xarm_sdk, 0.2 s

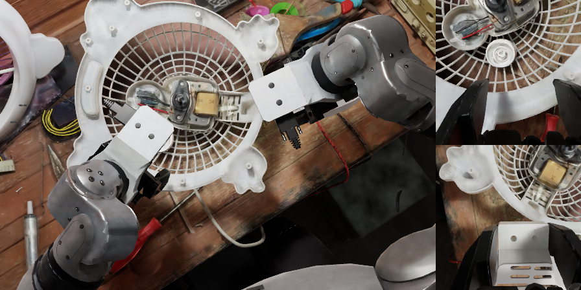R 241 -141 151, 10 38 -92, 99 3 13, 40. L 251 40 112, 26 -41 -87, -89 -44 -6, 54. Camera 87 9 782, 21 -9 -97, -39 -92 0
right.set_servo_cartesian([240.5, -140.7, 150.8, 172.1, -22.1, 94.8])
right.set_gripper_position(418)
left.set_servo_cartesian([251.0, 39.5, 112.0, -176.2, -28.8, -65.4])
left.set_gripper_position(566)

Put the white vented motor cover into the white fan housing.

right.set_servo_cartesian([240.2, -102.5, 165.5, 172.1, -22.7, 95.8])
right.set_gripper_position(242)
left.set_servo_cartesian([235.0, 57.5, 119.6, -174.9, -34.0, -68.6])
